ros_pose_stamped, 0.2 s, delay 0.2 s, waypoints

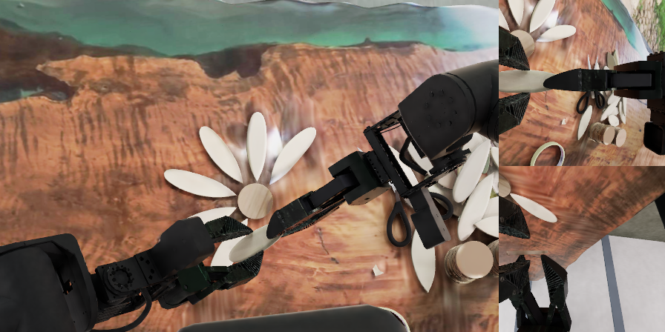R 237 -27 127, -41 81 -43, -8 43 90, 29. L 221 7 124, 23 -70 -67, -91 -40 12, 30. Camera 160 14 1187, 16 -1 -99, -7 -100 0
right_pose: {position: {x: 0.2373, y: -0.0275, z: 0.1269}, orientation: {x: 0.144, y: -0.833, z: -0.512, w: 0.156}}
right_gripper: {position: 0.0286}
left_pose: {position: {x: 0.2214, y: 0.0073, z: 0.1243}, orientation: {x: 0.780, y: -0.479, z: 0.307, w: 0.262}}
left_gripper: {position: 0.0298}

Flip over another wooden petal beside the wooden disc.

right_pose: {position: {x: 0.2375, y: -0.0255, z: 0.1309}, orientation: {x: 0.150, y: -0.832, z: -0.512, w: 0.154}}
right_gripper: {position: 0.0000}
left_pose: {position: {x: 0.2209, y: 0.0071, z: 0.1245}, orientation: {x: 0.780, y: -0.480, z: 0.307, w: 0.261}}
left_gripper: {position: 0.0219}
